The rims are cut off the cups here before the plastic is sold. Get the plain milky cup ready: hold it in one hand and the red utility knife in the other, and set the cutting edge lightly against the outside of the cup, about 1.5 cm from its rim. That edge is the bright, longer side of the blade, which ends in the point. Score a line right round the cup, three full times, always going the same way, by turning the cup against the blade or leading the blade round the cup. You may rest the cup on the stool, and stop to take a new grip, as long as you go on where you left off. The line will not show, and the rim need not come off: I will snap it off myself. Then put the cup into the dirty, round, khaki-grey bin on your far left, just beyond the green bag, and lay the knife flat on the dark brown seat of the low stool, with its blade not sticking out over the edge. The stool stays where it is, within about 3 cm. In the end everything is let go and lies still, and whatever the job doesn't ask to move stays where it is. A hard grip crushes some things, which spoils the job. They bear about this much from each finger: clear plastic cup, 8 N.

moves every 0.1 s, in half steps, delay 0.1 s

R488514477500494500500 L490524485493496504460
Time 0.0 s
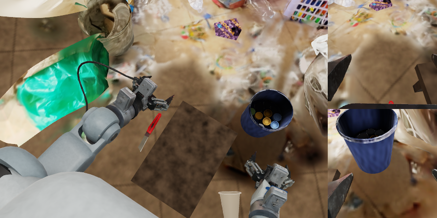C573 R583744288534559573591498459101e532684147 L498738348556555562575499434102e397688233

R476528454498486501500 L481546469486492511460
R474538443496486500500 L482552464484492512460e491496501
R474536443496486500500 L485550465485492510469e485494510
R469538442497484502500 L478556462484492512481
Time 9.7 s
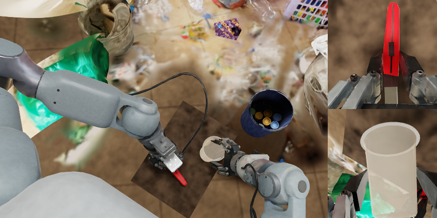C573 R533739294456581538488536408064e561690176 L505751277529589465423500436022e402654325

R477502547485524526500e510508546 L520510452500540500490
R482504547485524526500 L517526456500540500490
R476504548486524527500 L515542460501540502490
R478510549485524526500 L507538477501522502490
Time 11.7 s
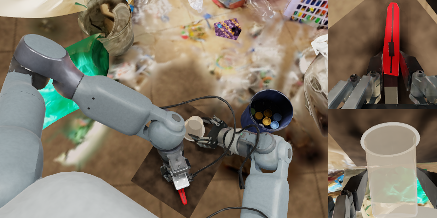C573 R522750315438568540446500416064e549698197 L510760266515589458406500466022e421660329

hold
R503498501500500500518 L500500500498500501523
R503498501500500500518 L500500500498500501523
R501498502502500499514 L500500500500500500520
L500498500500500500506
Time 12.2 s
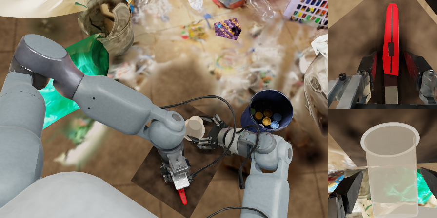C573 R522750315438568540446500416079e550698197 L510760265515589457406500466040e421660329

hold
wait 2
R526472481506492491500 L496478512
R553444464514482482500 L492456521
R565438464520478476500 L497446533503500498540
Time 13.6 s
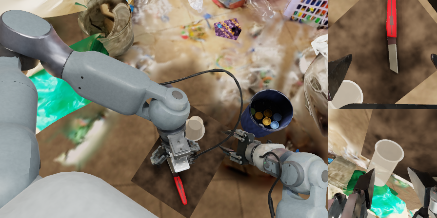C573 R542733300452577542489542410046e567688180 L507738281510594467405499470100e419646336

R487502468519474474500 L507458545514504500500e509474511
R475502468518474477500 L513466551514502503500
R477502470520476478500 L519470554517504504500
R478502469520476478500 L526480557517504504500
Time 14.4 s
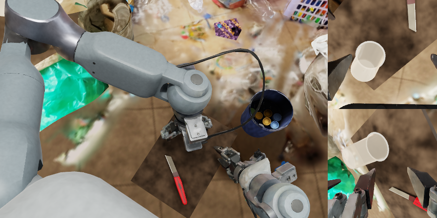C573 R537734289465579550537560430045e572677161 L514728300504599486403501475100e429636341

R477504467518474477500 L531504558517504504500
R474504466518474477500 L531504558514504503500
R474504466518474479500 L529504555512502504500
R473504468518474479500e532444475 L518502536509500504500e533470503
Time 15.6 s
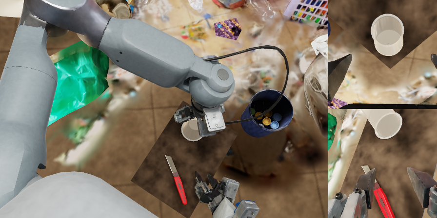C573 R525739273476569569592540492045e582654146 L522728314500600499402500478100e443624343

R463522471517476478500
R466524472517476478500
R466524472517476478500 Le506478501
R480518479507488489500 Le506478501
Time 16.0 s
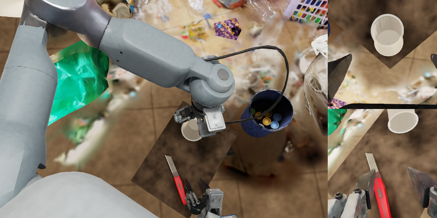C573 R519741269475564573596524511045e581653145 L522729314500600498402500478100e443623343

R481516484506490491500
R481510488512486485500
R477516482510486486500
R485512488505492492500
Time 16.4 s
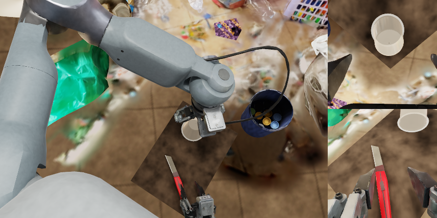C573 R515744266474561575597513522045e581654145 L522728314500600499402500478100e444621343

R490510492503494493500
R490506492506492491500 Le503484501
R489508490507492493500 Le504484500
R489510490505492492500
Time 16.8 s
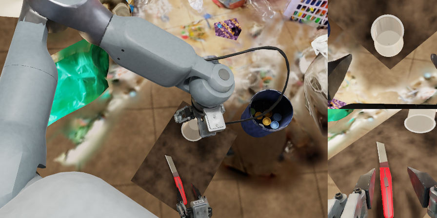C573 R513745264473559576596506529045e580654145 L522729314500600498402500478100e444620343

R489512490506492491500
R489508493506494494500
R496508493
hold
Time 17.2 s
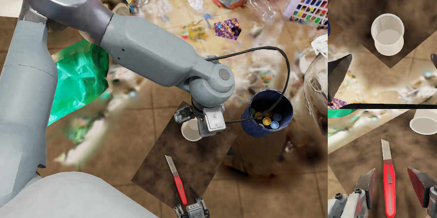C573 R511746263472557577594501534045e580655145 L522728314500600498402500478100e445619343

hold
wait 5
R495520508 L501522497
R491542512500496500500 L501546494
R495548510 L496562493
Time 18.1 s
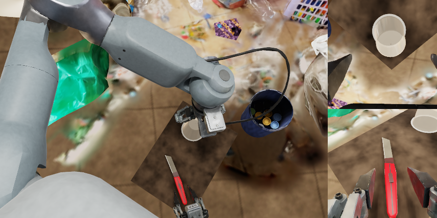C573 R510749263472557577594501534045e579657145 L523731314501600499402500478100e445620343

R503546508 L496562498
R501526502 L497538499
R501520502 L497534499500500500487
R501518502 L501534502500500500487
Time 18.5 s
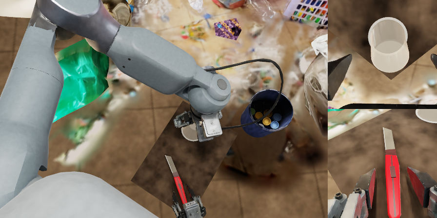C573 R510756264471557577594501535045e576662147 L523741313500600498402500478099e447626342

R501522502 L494540499498500501490
R501514502 L498524501
R501504502 L498518501500500500489
L500518500502500499489
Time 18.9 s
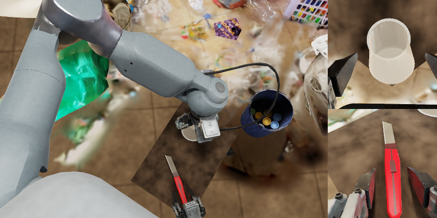C573 R510759264471557577594501535045e575663147 L523746313501600498402500478087e448629342

L497520499501500502492
L496518500
L498516501
L497518499
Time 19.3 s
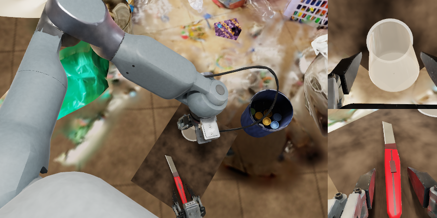C573 R510759264471557577594501535045e575663147 L523750313500600498402500478078e449631341

L499518498
L498512501
L498506501
hold
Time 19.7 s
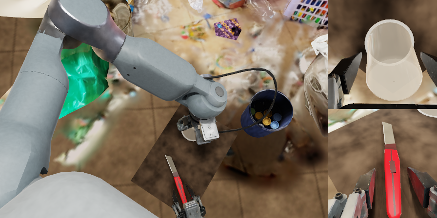C573 R510759264471557577594501535045e575663147 L523752313500600498402500478078e449632341

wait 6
L500502500
R500500500500498500460 L500502500500500500484
R500500500500498500460 L500500500500500500484
R500500500500500500465 L500500500500500500488
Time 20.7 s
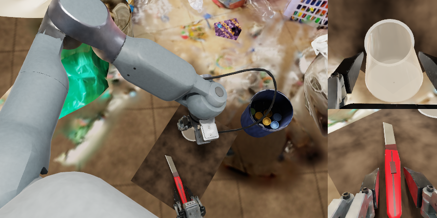C573 R510759264470557576593501536028e575663147 L523752313500600498402500478069e449633341

R499500498500500500480
R500500500500500500480
R499500498500500500480
R521486515499502498490
R541472531501504497490
R546464540504504495490
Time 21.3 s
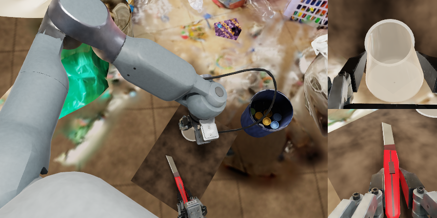C573 R512758266471558576594500535020e576662148 L523752313500600498402500478065e449633341

R554478518504504495490
R567492501501506494490
R568500495501506494490
R564502508501504494490
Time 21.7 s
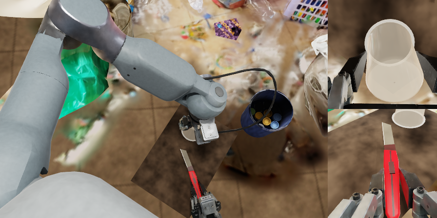C573 R523754269476557579595497531020e580658148 L523752313500600498402500478065e449633341

R569504516501504494490
R567500524501504494490
R566502527501504494490
R567502532501506494490
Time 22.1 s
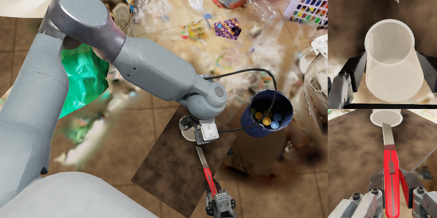C573 R535754272480557580596494529020e583655149 L523752313500600498402500478065e449633341

R565502528501506494490
R542500545501504494490
R527502559501504494490
R516498563504506495490e477546516
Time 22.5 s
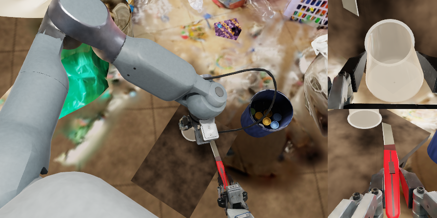C573 R545755279485557581596491525020e583657151 L523752313500600498402500478065e449633341

R512500535e483528506
R501502525
R497506525499502498490
R495500534
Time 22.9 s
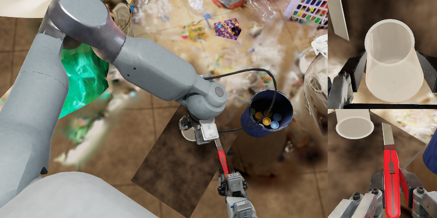C573 R546754287488556582597489523020e580663153 L523752313500600498402500478065e449633341

R498500527
R499502522501502497490
R498502515
R497502514
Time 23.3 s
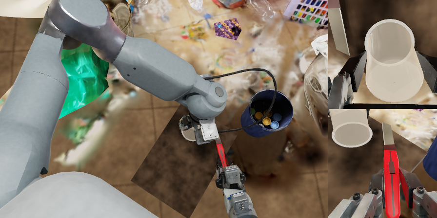C573 R545754292489556582597488522020e579667156 L523752313500600498402500478065e449633341

R501502516
R499502517501502497490
R500502512
R500500504
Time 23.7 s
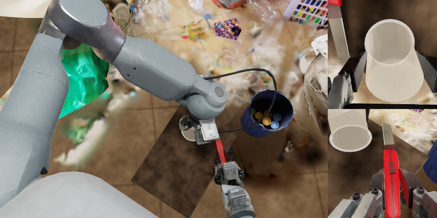C573 R544754295490556582597487521020e578669157 L523752313500600498402500478065e449633341

R504502502
hold
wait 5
R489504497
R479506497
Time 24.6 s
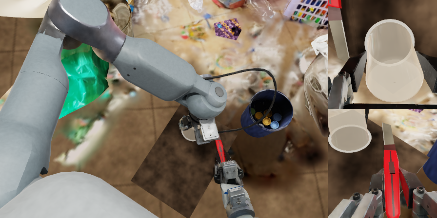C573 R544755295491556582597486520020e577670157 L523752313500600498402500478065e449633341

R478508495
R482506494
R485506495
R482508494
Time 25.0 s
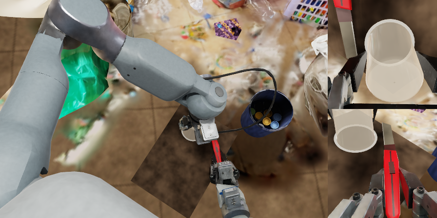C573 R541756295491556582597486520020e576671158 L523752313500600498402500478065e449633341

R484508493
R490506495
R493504497
R496502498
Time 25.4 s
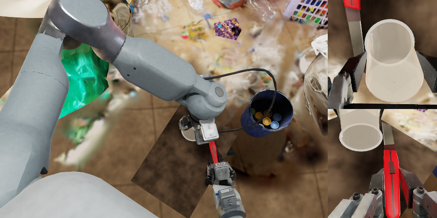C573 R539756294491556582597486520020e575672158 L523752313500600498402500478065e449633341

R495502496
R495502496
R495502496 L503500501
R496500498 L504500502
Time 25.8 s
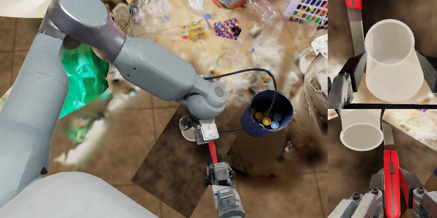C573 R538757294491556582597486520020e575672158 L523752313500600498402500478065e449633341

R496500498
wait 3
L503498501
L504498500
L504498502499524498500
L503498501499546498500
